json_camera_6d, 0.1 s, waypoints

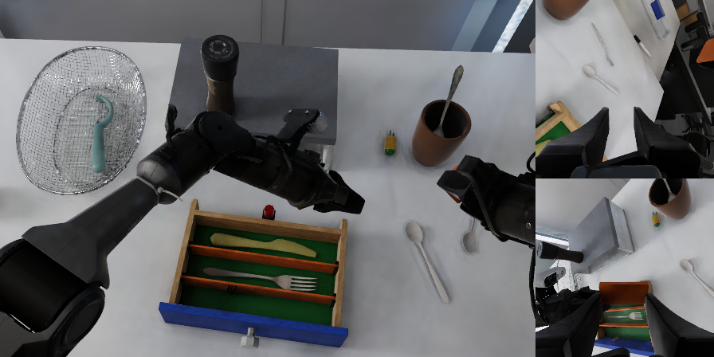R 235 16 676, -42 -21 88, 69 56 46, 45. L 109 31 759, 82 34 45, 43 14 -89, 27. Camera 861, 3 -48 -87
{"right": {"position": [0.235, 0.016, 0.676], "rotation": [0.591, -0.801, 0.092, 0.689, 0.561, 0.458], "gripper": 0.045}, "left": {"position": [0.109, 0.031, 0.759], "rotation": [0.370, -0.928, 0.030, 0.431, 0.143, -0.891], "gripper": 0.027}}

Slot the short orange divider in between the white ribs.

{"right": {"position": [0.223, 0.026, 0.704], "rotation": [0.734, -0.614, 0.290, 0.474, 0.769, 0.429], "gripper": 0.000}, "left": {"position": [0.113, 0.033, 0.757], "rotation": [0.372, -0.928, 0.023, 0.414, 0.144, -0.899], "gripper": 0.026}}
